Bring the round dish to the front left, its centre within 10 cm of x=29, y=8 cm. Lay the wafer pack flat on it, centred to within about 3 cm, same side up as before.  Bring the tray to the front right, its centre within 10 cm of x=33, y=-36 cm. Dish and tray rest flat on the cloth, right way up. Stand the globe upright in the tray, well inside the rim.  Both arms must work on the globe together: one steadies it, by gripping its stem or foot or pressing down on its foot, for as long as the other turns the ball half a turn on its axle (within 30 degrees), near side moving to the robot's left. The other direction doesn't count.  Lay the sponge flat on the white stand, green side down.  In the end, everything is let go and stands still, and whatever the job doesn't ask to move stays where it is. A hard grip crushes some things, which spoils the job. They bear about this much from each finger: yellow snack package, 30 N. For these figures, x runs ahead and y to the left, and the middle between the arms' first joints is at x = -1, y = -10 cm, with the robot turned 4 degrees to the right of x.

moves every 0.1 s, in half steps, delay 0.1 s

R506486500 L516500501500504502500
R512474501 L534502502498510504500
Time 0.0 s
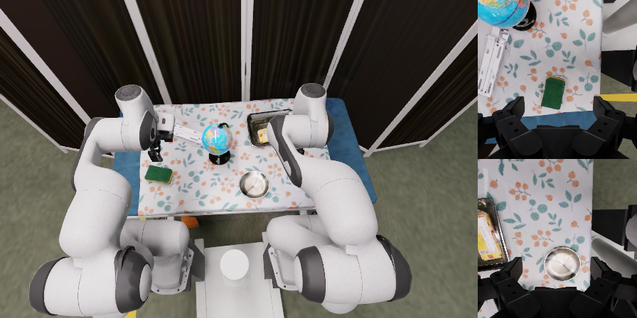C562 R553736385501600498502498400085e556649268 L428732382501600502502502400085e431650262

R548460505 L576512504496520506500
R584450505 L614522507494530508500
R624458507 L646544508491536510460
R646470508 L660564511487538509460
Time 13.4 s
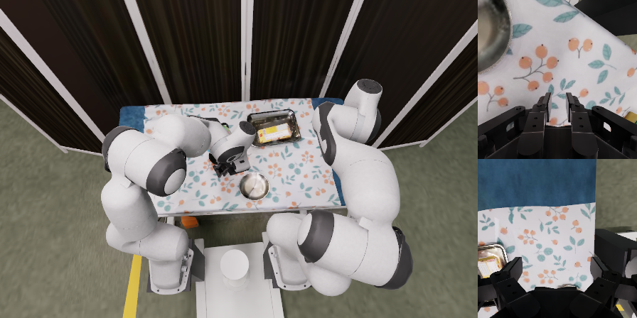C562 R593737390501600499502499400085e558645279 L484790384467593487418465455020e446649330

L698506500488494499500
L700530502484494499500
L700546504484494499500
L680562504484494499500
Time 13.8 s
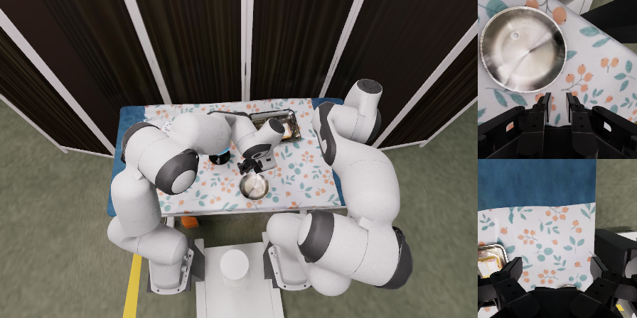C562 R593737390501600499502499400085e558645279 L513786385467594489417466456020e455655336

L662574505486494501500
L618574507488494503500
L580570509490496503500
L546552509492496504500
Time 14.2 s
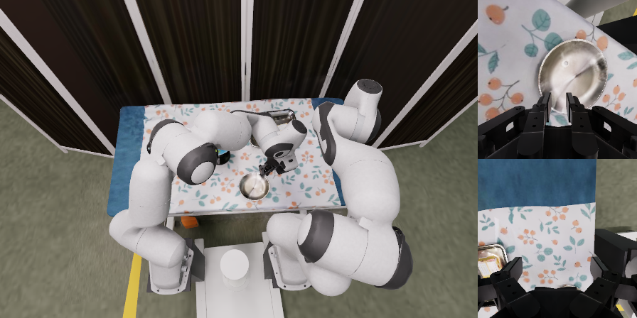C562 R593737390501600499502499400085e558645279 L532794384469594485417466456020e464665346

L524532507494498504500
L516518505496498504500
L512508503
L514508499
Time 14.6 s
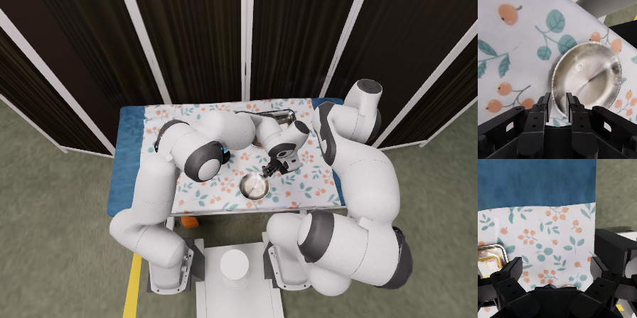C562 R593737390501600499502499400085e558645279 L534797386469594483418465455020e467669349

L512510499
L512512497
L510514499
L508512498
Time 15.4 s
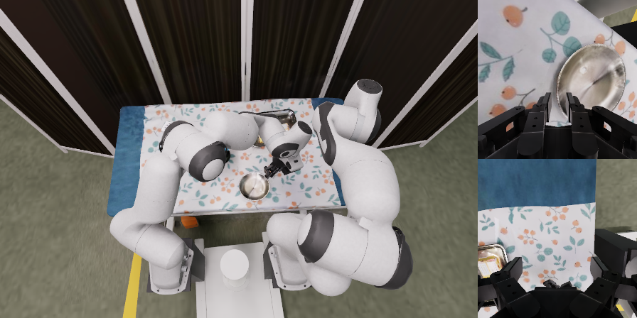C562 R593737390501600499502499400085e558645279 L535799386468593482418463456020e469672350

L498494498
L496494498
L496494496
L496494496
L496494496
L496494496
L496494496
L496496496
L496498496
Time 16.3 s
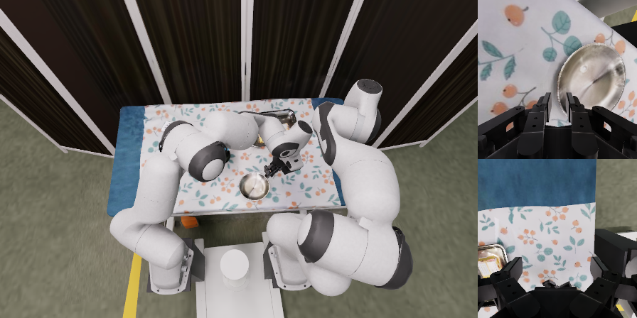C562 R593737390501600499502499400085e558645279 L536798386468593482418463455020e469672350

L496500494
L496502494
L496502494
hold
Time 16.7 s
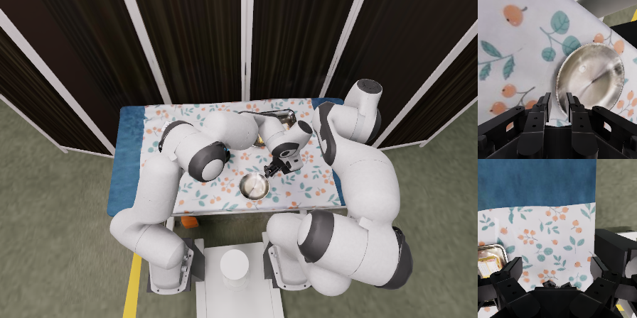C562 R593737390501600499502499400085e558645279 L535798386467593482419463455020e468672350

hold
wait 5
L504508502
L504512500
L504516500
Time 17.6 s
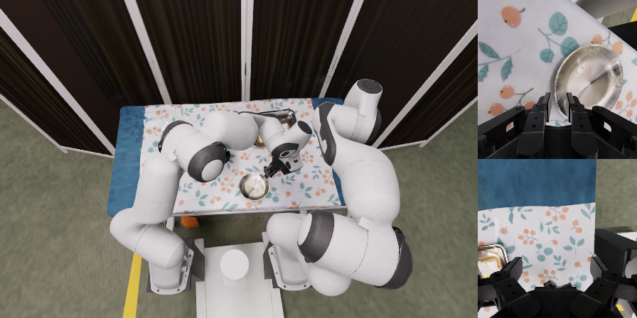C562 R593737390501600499502499400085e558645279 L535798385467593482419463455020e468671349

L506522500
L506526500
L508528502
L508532502
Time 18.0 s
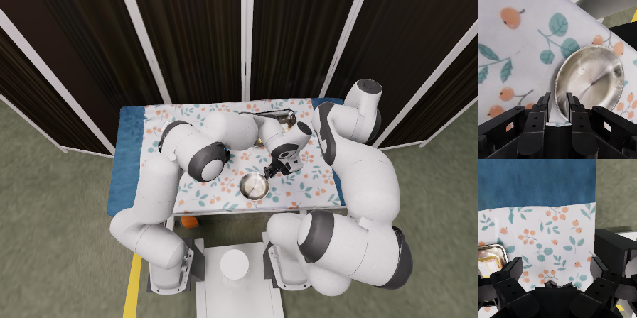C562 R593737390501600499502499400085e558645279 L535799385468593482418463456020e468671349

L510536503
L510536505
L510536505
L510534507
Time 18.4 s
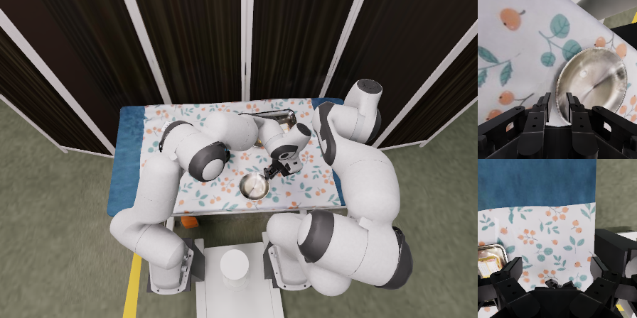C562 R593737390501600499502499400085e558645279 L535801384468593481418463456020e469672350

L510534509
L500500500500500500500
L500500500
hold
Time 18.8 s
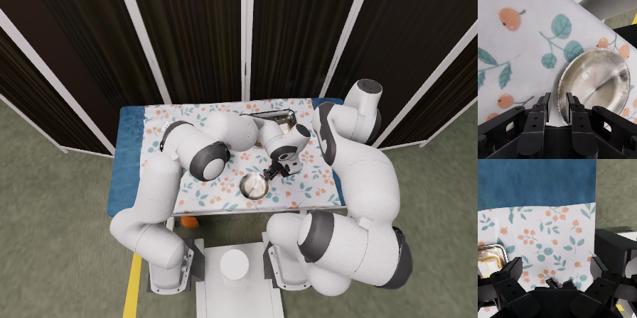C562 R593737390501600499502499400085e558645279 L535803384469593481418463456020e469673351

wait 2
L502504504
L506508506502500502500
L508510508
L507514510502502504500
L509518513
L509522513
L509526513
L509530511
L509532513
L511534513
L511534515
L513534515
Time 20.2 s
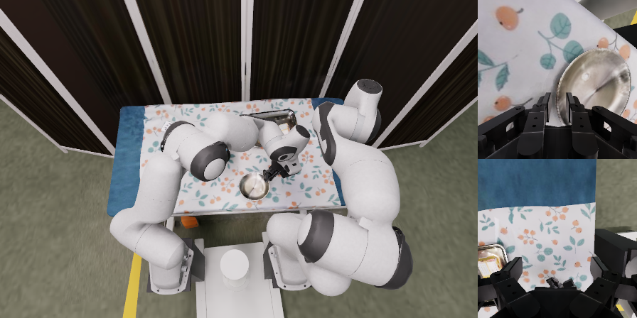C562 R593737390501600499502499400085e558645279 L535804383468593480419462456020e469674351

L513534517
L513534517
L515534517
L513536517
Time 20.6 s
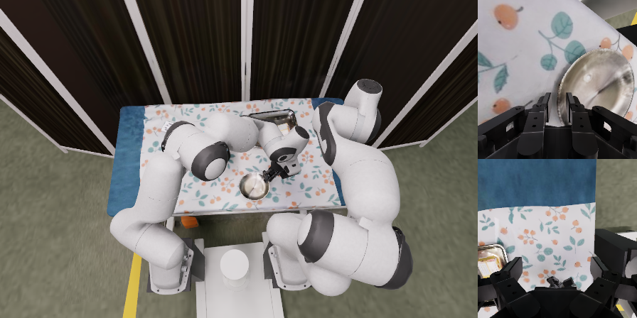C562 R593737390501600499502499400085e558645279 L534806383468593480419462456020e470674351

L513540517
L500500500500500500500
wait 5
L494500498500504500500
L488500495500510500500
L484500493500510500500
L482500493500508500500
L486504497500508500500
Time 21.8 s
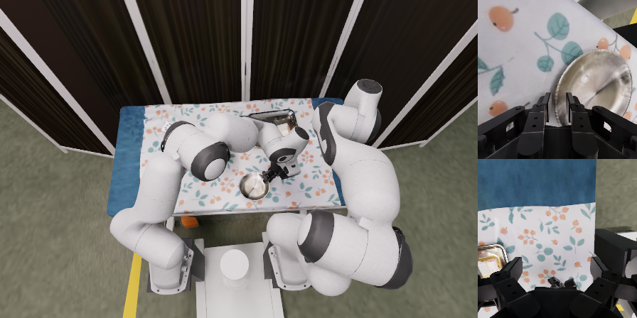C562 R593737390501600499502499400085e558645279 L533806382468592480418462457020e469674351

L490508501502506498500
L494508504502506498480
L496508504502506498480
L496508504500506500481
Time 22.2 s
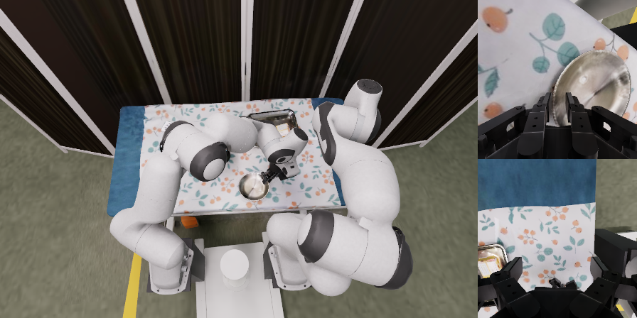C562 R593737390501600499502499400085e558645279 L533806381468593480418462457014e469673350

L496506506500506500491
L496494506500506500491
L496482506500506500491
L496468506
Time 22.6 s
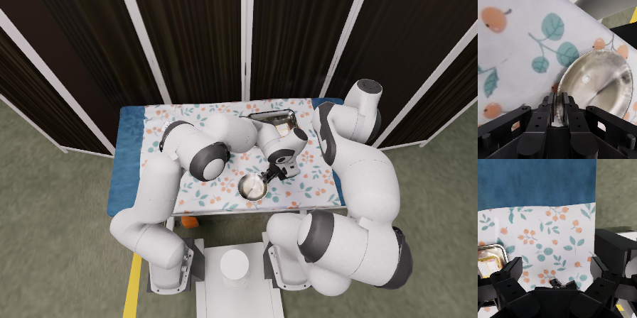C562 R593737390501600499502499400085e558645279 L532805381468593480417462458010e469672350

L496456506
L496448504
L496446502
L496458498
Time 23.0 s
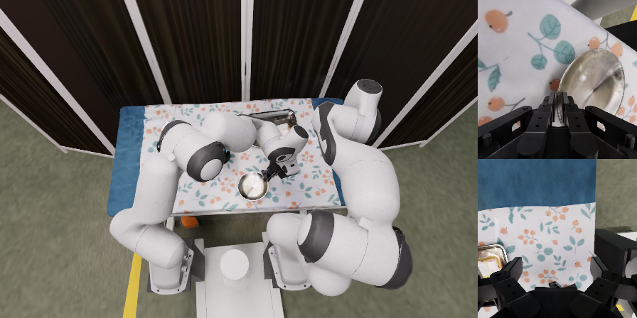C562 R593737390501600499502499400085e558645279 L533801382468593482417463458008e467670349

L496474496
L494486496
L494492496
L494494496
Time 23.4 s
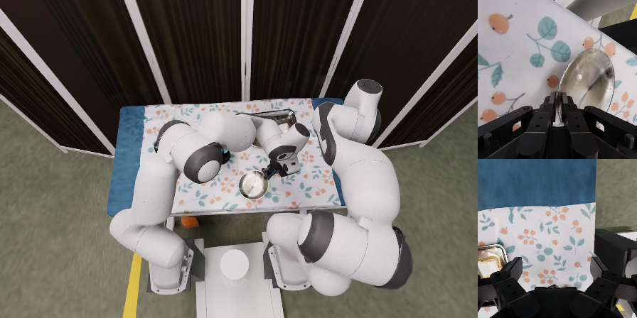C562 R593737390501600499502499400085e558645279 L533797382468593483417464458007e466668348

L494494496
L496494498
L498494498
L500496500
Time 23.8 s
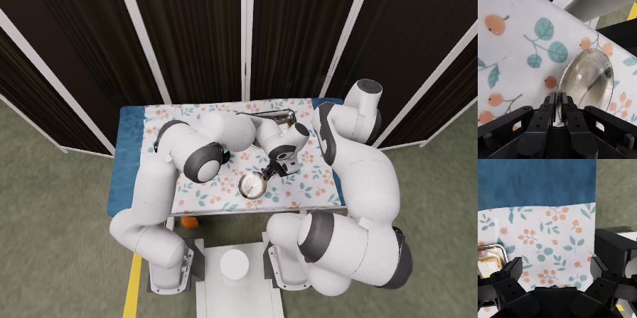C562 R593737390501600499502499400085e558645279 L532797382467593481417463459007e466668348

L502496500
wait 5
L466500500502496500494
L430500500506492502494
L396502498506492502494
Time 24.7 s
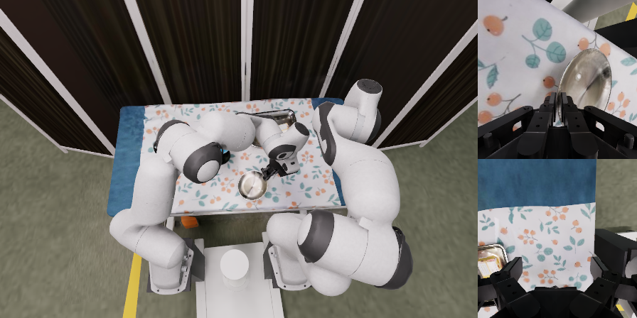C562 R593737390501600499502499400085e558645279 L531796382467592481417462459007e465667347

L376502497506494500494
L368504494506496498494
L366504494
R495500518500508500500 L370502492
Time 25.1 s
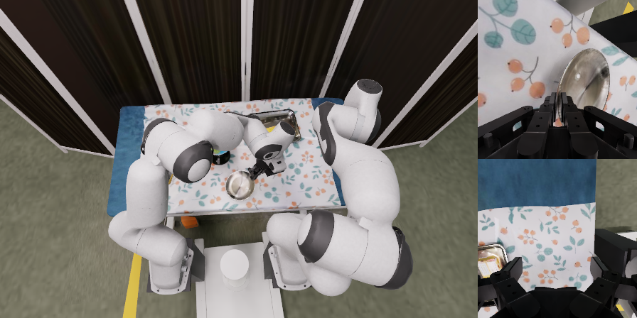C562 R593737390501600499502499400085e558645279 L515796382466592480419460456006e459661344

R490502535500516500500 L372502491
R481518579500532500500 L376502489
R477536617498546498500 L378502489
R475564649494556498460 L378502491
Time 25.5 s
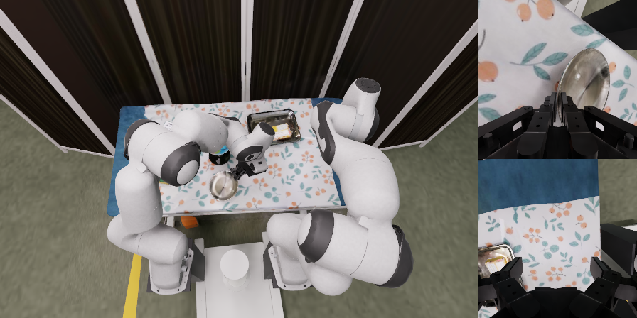C562 R590737395500600503488503401085e558644284 L493796381466592480420460456006e451654338

R476590667490562499460 L378502491
R480610673490564499460 L382502493
R482620675490564499476 L386502495504502496494
R482622671492564500492 L422514499504504496494
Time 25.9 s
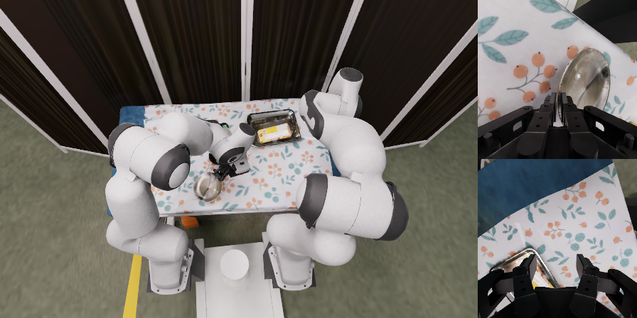C562 R584746414500600503460502408046e558642303 L478796380466592479420460455006e446651334

R480620669492564500500 L456524503506504496494
R478620667494564500500 L485536509506504498494
R478620665496564500500 L501544512506506498494
R478624665496564502500 L503542512506506500494
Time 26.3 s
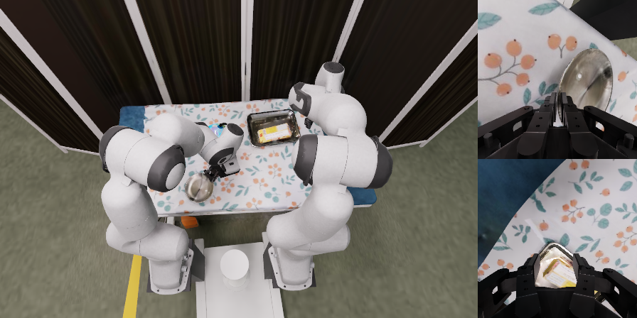C562 R580762435501600501432501427043e559646330 L470797380467592479420461455006e443649332

R478628663496564502500 L503540512506506500494
R479634661496564502500 L503536512504504500537
R479640659496564500500 L503534512504504500537
R482640641498558500500 L503532512504502500537
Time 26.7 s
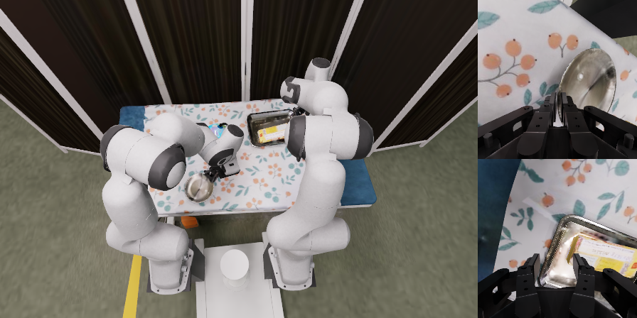C562 R574779458499600500409499458043e558660354 L470799380467592480419461456018e443650333

R487640625498554498500 L503528512504502500525
R497614594498540498500 L506522508504502500513
R504590570498528498500 L506514506
R509556547498516498500 L506504506
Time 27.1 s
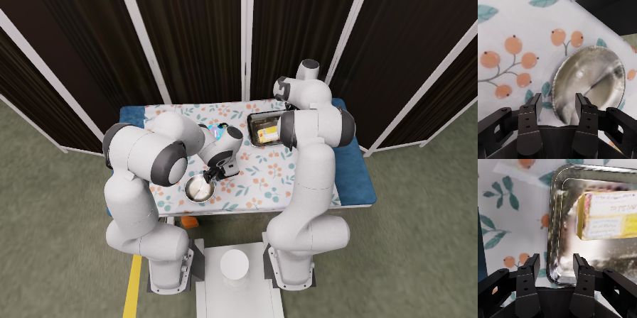C562 R571794471499600500402499479043e556672368 L470802381467593481419462456043e444651335

R512532531500508498500 L506496508
R511518519 L504494508
R509514511 L502494506
R508516508 L498496502
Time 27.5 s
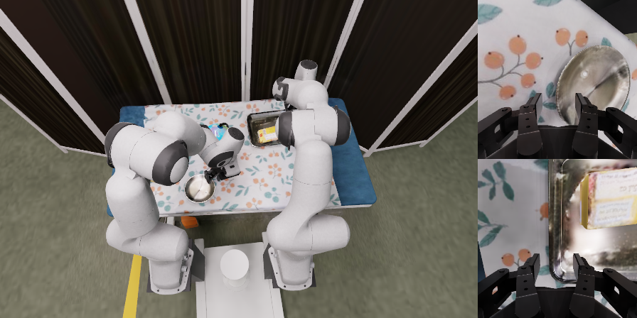C562 R572798475500600500401500484043e556678372 L471803382468593482418463456042e444652336

R506518506 L496496498
R506518506 L496498498
R504516506 L496498498
R502512504 L496498498
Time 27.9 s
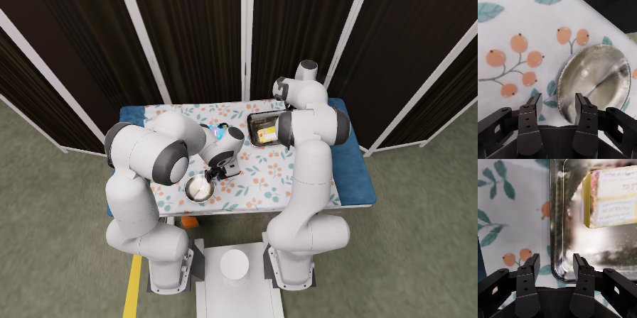C562 R572799475500600500401500484043e555679372 L471803382468593482418463456042e444652336

R502506502 L496498498
L496498498
R500496498 L496498498
R500494496
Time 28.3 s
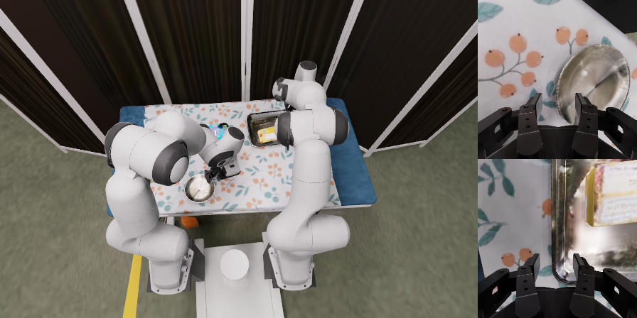C562 R573801476501600500401501484043e555680373 L470803382467593482418463456042e444652336

R498496496
R498496496
R498496496
R500496496
R500496496
R500496496
R500496496
R500496496
R500496496
R500496496
R500496496
R500498496
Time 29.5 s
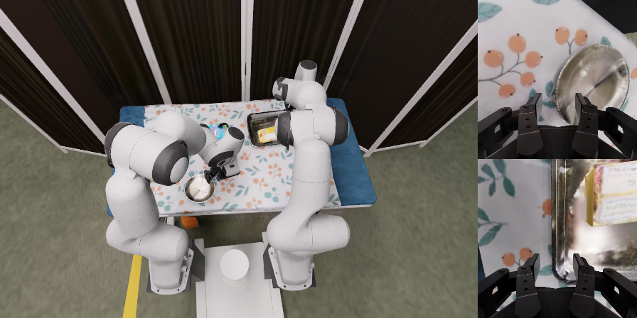C562 R573800476500600500401500484043e555680373 L470803381467593482419462456042e444652336

R500500496
R500502496
R500502496
hold
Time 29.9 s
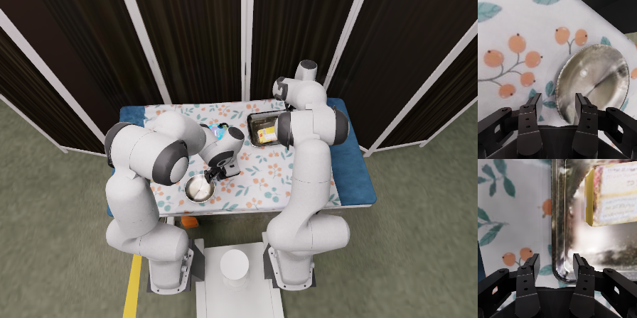C562 R573800476500600500401500484043e555680373 L470803381467593482419462456042e444651336

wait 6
R498506502
R498512502
R498516502
R498520504
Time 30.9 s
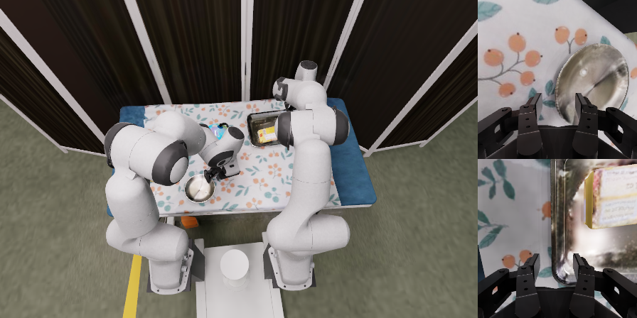C562 R573800475500600499401500485043e555679373 L470803382467593482419462456042e444651336

R496524506
R495526510
R495530512
R495534514
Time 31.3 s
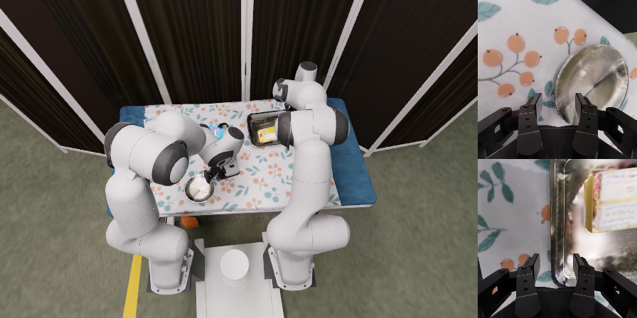C562 R573801474500600498401500485043e555680373 L470803381467593482419462456042e444651336

R495534516502500502500
R495534516
R497532516
R497532518
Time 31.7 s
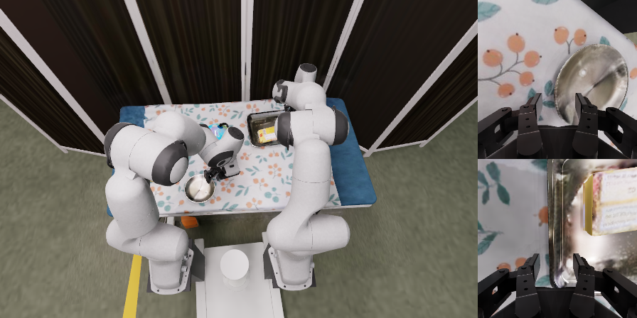C562 R572804473500600498401499485043e555680374 L470802381467593482419462456042e444651336

R499532520
R499532520
R499532520
R499532520
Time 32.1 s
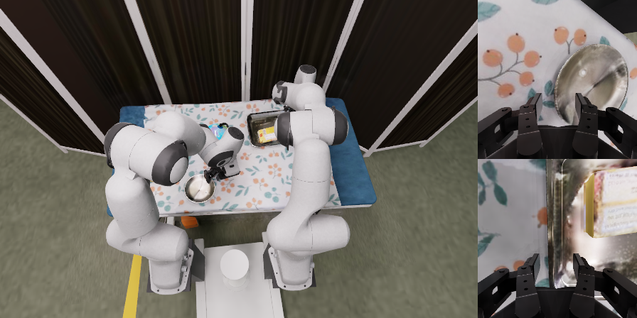C562 R572805473500600498401499485043e555681374 L470803381467593482419462456042e444651336

R499532522
R499532522
R499532522
R499532522
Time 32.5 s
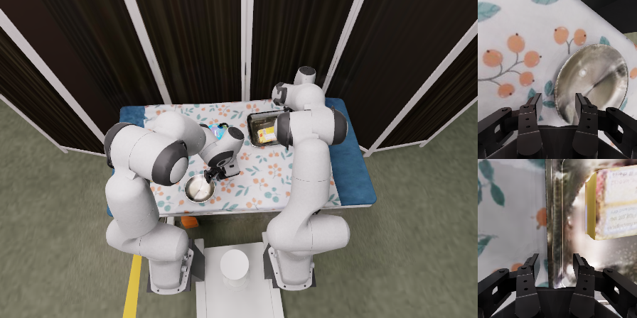C562 R572807473500600498401499486043e555682374 L470803381467593482419462456042e444651336

R499534522
R500500500500500500500
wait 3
R500498500
R500494500
R500494500
R500494500
R500498498500500500460
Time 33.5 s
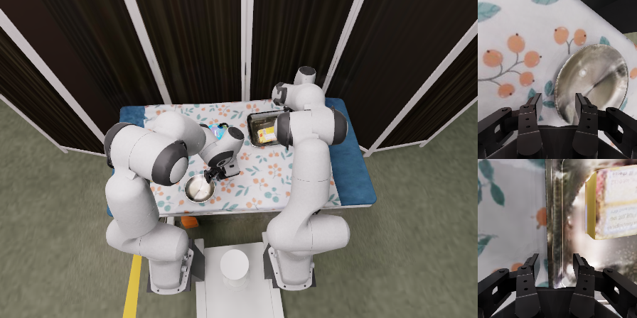C562 R572807473500600498401499486043e555682374 L470802381467593482419462456042e444651336

R500500498500500500460
R500500498500500500460
R500500500500500500476
R500502500500500500482
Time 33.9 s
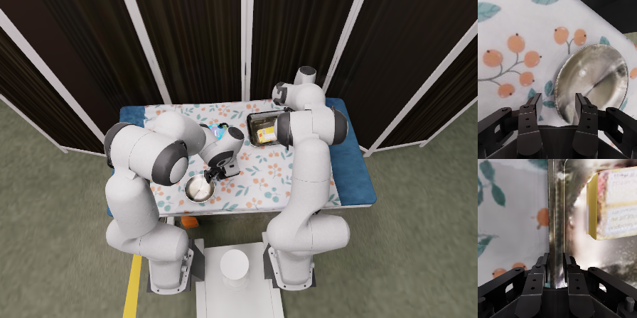C562 R572806473500600498401499486017e555681374 L470802381467593482419462456042e444651336

R500502502500500500483
R500484502500500500483
R500466502
R500454494
R499444486502498500490
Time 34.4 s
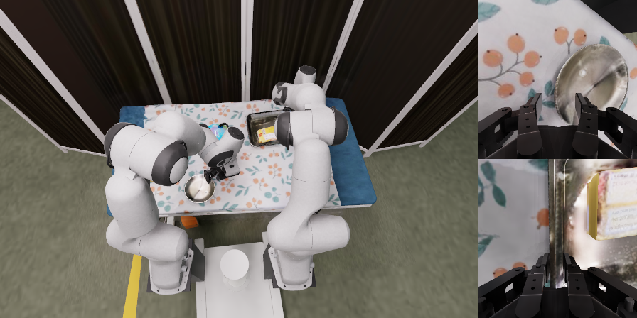C562 R572805473499600498401499486017e555680373 L470802381467593482419462456042e444651336

R499456454
R499470422502496498490
R496486398
R495494383502494496490
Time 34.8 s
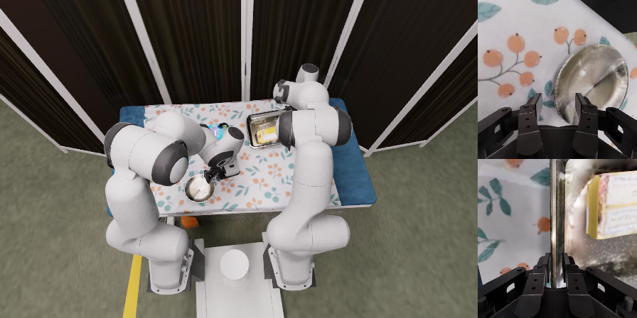C562 R572799468499600499401498487015e555674369 L470802381467593482419462456042e444651336

R493496379502494496490
R493494379502494496490
R495492382502494496490
R497490384502494496490
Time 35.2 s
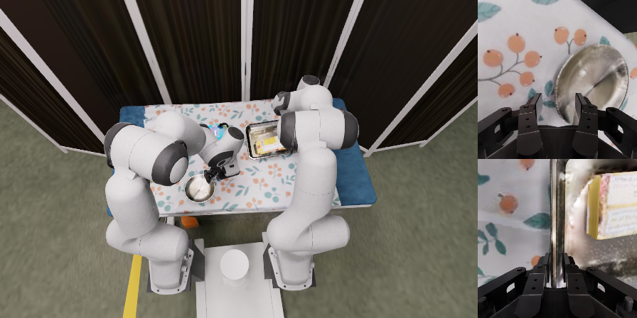C562 R570800450498600499401498487015e555664360 L470802381467593482419462456042e444651336

R499490384502494496490
R499490386502494496490
R499490388502494496490
R498488390502492496490
